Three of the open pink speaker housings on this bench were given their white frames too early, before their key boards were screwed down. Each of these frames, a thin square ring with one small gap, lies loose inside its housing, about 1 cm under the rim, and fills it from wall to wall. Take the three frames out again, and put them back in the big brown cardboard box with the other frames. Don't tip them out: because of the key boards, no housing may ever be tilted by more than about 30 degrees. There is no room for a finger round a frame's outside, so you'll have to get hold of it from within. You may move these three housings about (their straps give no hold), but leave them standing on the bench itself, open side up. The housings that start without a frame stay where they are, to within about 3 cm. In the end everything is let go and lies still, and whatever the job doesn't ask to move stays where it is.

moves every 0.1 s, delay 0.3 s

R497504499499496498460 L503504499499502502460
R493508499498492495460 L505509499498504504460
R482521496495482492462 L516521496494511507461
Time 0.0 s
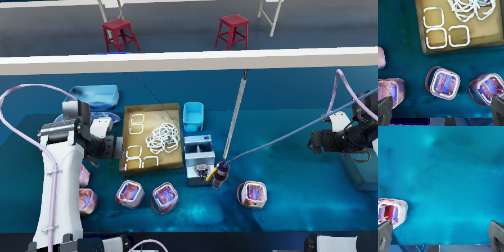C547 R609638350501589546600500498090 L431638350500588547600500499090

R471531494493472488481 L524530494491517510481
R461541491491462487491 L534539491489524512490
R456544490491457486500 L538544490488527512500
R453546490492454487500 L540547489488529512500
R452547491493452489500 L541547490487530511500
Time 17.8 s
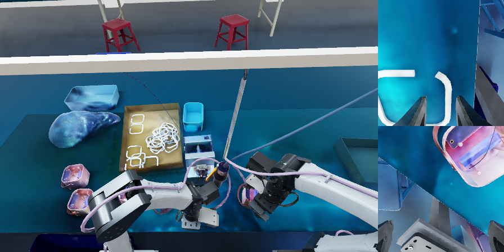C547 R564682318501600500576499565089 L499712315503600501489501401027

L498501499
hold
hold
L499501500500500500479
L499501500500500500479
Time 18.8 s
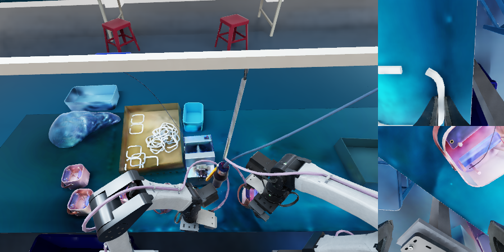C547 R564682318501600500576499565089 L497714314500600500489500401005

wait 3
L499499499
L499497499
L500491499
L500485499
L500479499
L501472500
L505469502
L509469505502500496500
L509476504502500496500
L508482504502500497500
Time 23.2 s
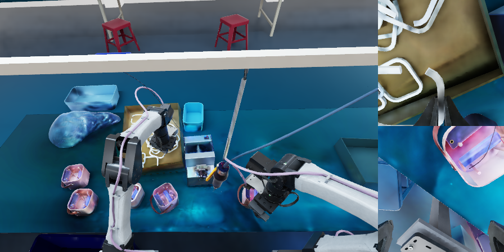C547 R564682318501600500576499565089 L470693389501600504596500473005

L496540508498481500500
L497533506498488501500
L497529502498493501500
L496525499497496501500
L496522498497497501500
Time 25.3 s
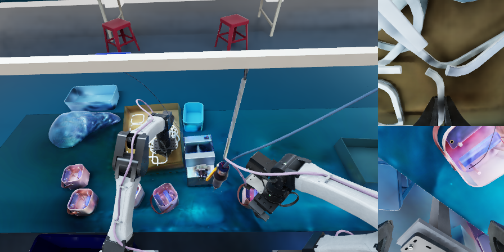C547 R564682318501600500576499565089 L468709393500600499600500507016

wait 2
L500499499
L499499498
L499492498499499501500
L499485497499497501500
L493471490500489500500
L487458484502482500500
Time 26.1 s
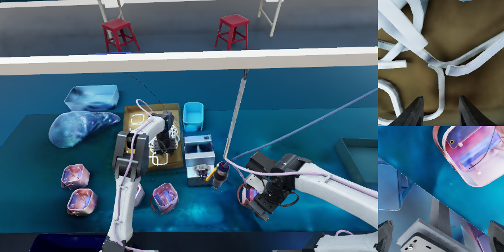C547 R564682318501600500576499565089 L468710392500600499600500508032

L475452468504471500500
L465450456505462500500
L460456448505457500500
L460465450506456500500
L461473449505456501500
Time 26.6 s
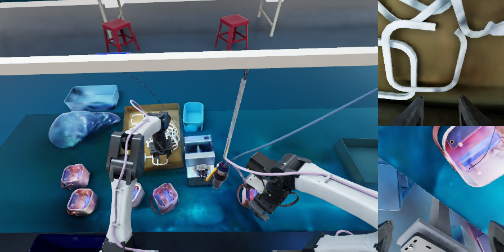C547 R564682318501600500576499565089 L461701381499600495595503530032

L462475448504456501500
L464476451504459501500
L466477454504462501500
L472481461503468501500
L477484465502474501500
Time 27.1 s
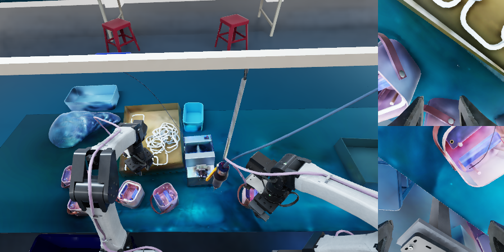C547 R564682318501600500576499565089 L444691358500600496565504576032

L485488475501482501500
L490491481501488500500
L495493489501494500500
L498495493500497500500
L500495495
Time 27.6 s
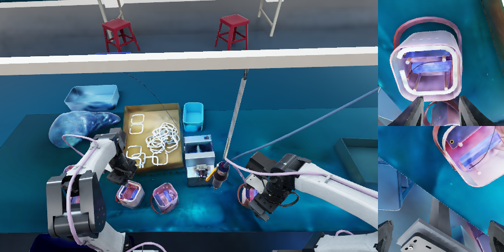C547 R564682318501600500576499565089 L434686346500600499537501593032

L500495496
L500495496
L500495497
L500495497
L500496498
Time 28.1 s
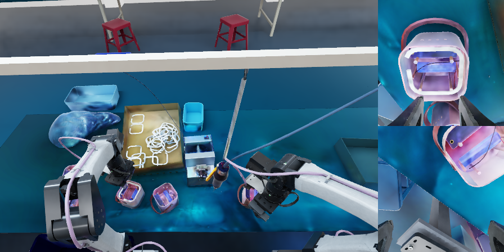C547 R564682318501600500576499565089 L433686345500600498535502594032

L500498499
hold
hold
hold
L500507502501500501500
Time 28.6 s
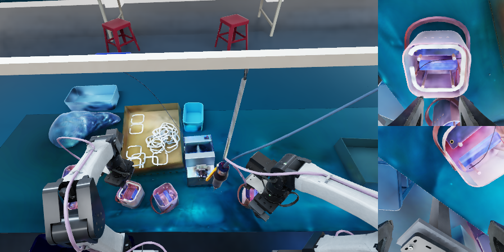C547 R564682318501600500576499565089 L433685344500600499535501594032

L500513503502499501500
L501522502
L501526502503499501500
L501527504504500501500
L500527506504500501500
L500524508504501501500
L500522508
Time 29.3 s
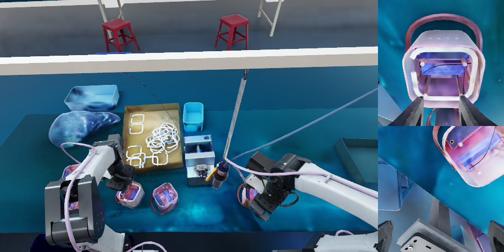C547 R564682318501600500576499565089 L434692341500600497533503594032

L500518506501501501500
L500515504
L500510504
L500508503
L500507503
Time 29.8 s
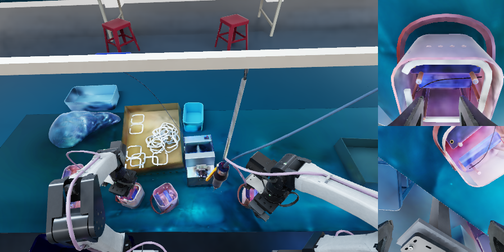C547 R564682318501600500576499565089 L434699342500600499533501595032

L500507502
L500507501
L500506501
L500505501
L500503501
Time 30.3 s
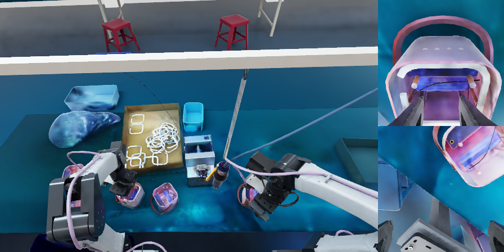C547 R564682318501600500576499565089 L434699342500600500533500595032

hold
hold
hold
hold
hold
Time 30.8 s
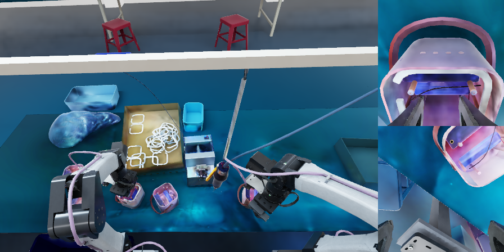C547 R564682318501600500576499565089 L433701343499600500533501594032

L502500499499500499528
L503500499499500499528
L503500499499500499515
L502500499
L502499499
L502499499
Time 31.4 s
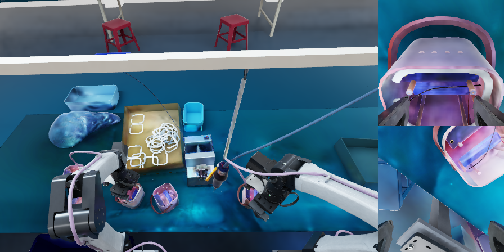C547 R564682318501600500576499565089 L434701343499600499533501594058

L502498499
L502495499
L502490499
L502484499
L501478499
L501474501
L501474501
L501475501
L501480501
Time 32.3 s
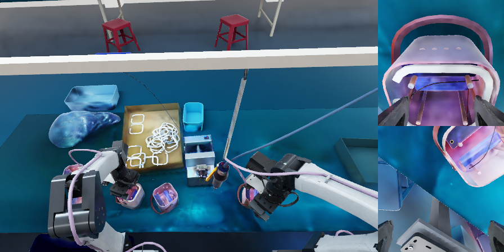C547 R564682318501600500576499565089 L434698342499600497533504594059

L501485502503500500500
L501488503503500500500
L500489504504500500500
L500489505504500500500
L499489506504500500500
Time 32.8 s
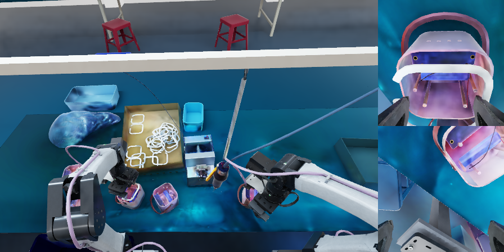C547 R564682318501600500576499565089 L434694341499600495533505594059

L499490505504500500500
L500494504
L500498501
hold
hold
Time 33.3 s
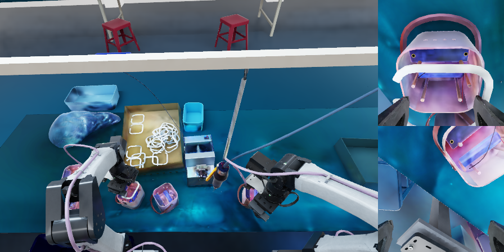C547 R564682318501600500576499565089 L434692342499600499533501594059

hold
L499501506500498500500
L498501513500496500500
L495502530499491500500
L493505542498487500500
L491508556497483500500
L490509562497481500500
L489510566497480500500
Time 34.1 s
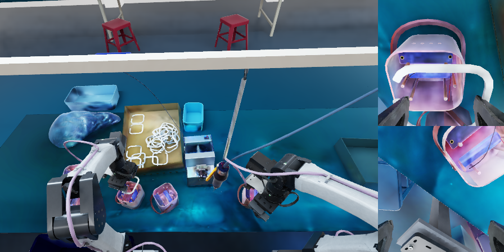C547 R564682318501600500576499565089 L433690351499600500528500596059

L489512564496480500500
L489517557496481499500
L489523551496482499500
L491532537496485499500
L492538527496488500500
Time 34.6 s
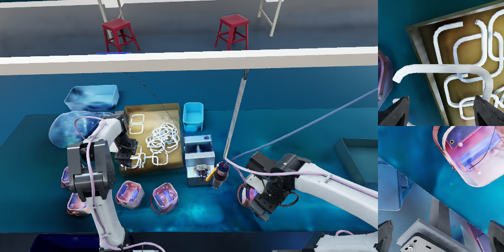C547 R564682318501600500576499565089 L430692382499600502507498600059

L495540512496492499500
L496538506497495500500
L497531501497497500500
L497527499497498500500
L498524496496498500500
